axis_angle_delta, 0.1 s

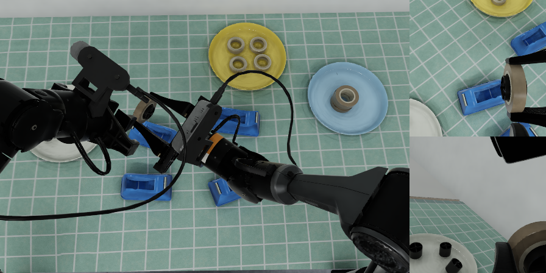R 291 70 207, 60 80 0, 76 -57 32, 50. L 256 107 276, 42 -35 -84, -64 -77 0, 30. Camera -1 0 858, 35 -3 -93, -3 -100 3

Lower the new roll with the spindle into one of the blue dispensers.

right position: 0.2 0.2 -0.1; rotation: -0.13 0.45 -0.88 0.4; gripper: 4.4
left position: 0.8 -0.5 -0.7; rotation: 0.77 -0.58 0.25 0.5; gripper: 3.0
